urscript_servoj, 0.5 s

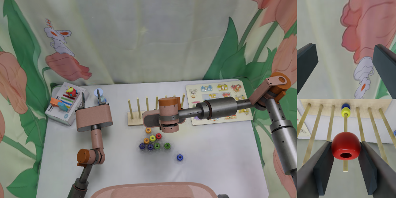R joints -5 91 12 -102 51 104 -91, 435 -42 225, 57 6 -82, -10 100 1, 27. L joints -86 -88 -62 121 61 -45 -51, 557 253 175, 98 18 0, -18 98 0, 59. Camera -8 -2 1171, 47 0 -88, -4 -100 -2
servoj([-0.0954, 1.5941, 0.2059, -1.7876, 0.8958, 1.8207, -1.5928]) # right
rq_move(167) # right
servoj([-1.5010, -1.5312, -1.0760, 2.1104, 1.0617, -0.7936, -0.8968]) # left
rq_move(61) # left

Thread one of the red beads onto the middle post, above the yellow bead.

servoj([-0.0375, 1.5959, 0.2425, -1.5923, 0.9089, 1.7715, -1.7057]) # right
rq_move(255) # right
servoj([-1.4996, -1.5361, -1.0726, 2.1047, 1.0690, -0.7933, -0.8993]) # left
rq_move(60) # left
